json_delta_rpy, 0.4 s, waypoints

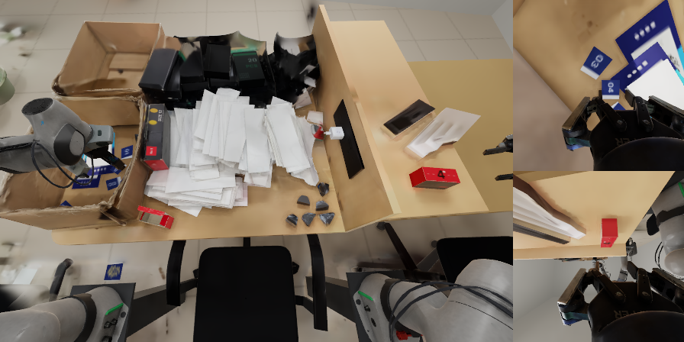R 316 -624 349, 5 87 -50, -100 7 3, 66. L 505 503 19, -1 0 -100, 54 84 0, 57. Camera 124 -26 793, 40 -4 -92, -4 -100 3

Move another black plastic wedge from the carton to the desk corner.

{"right": {"position": {"x": -0.3, "y": -0.1, "z": 0.1}}, "left": {"position": {"x": -1.3, "y": -1.7, "z": 28.3}, "rotation": {"roll": -0.3, "pitch": -0.3, "yaw": 0.0}}}
